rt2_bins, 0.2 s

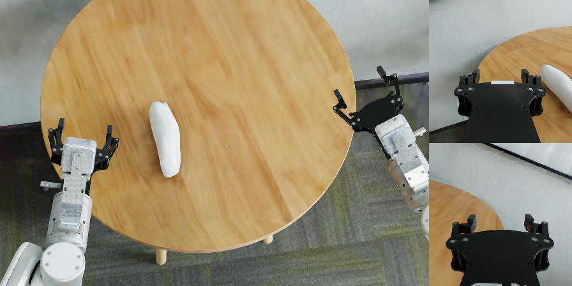R 588 -234 144, 95 29 -11, 31 -89 34, 70. L 553 224 121, 94 -6 -34, -14 -97 -22, 70. Camera 178 40 1056, 34 -3 -94, -8 -100 0

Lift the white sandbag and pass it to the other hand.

0 128 128 128 128 128 128 0 114 113 120 119 146 145 0
